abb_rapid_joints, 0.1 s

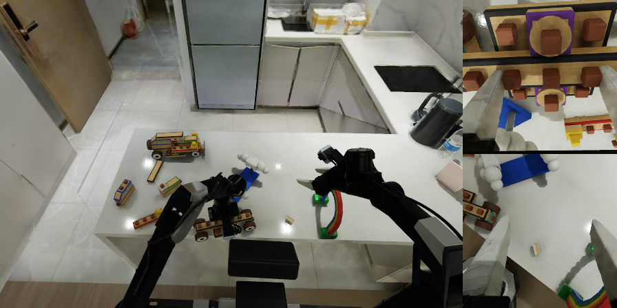R joints 13 94 -79 26 17 -17, 385 -194 304, 62 45 -64, 59 -81 0, 70. L joints -38 133 -102 56 3 126, 324 88 80, 2 0 -100, -28 96 0, 77. Camera -76 50 957, 64 2 -77, 4 -100 1
T_ROB_R: MoveAbsJ [12.8,93.5,-79.3,25.9,17.0,-16.8], vmax, fine, tool0;
T_ROB_R: g_MoveTo 69.6;
T_ROB_L: MoveAbsJ [-38.5,133.3,-101.7,55.6,3.2,126.1], vmax, fine, tool0;
T_ROB_L: g_MoveTo 77.3;

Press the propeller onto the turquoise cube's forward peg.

T_ROB_R: g_MoveTo 70.7;
T_ROB_L: MoveAbsJ [-38.9,133.6,-103.3,57.4,3.4,125.2], vmax, fine, tool0;
T_ROB_L: g_MoveTo 35.9;
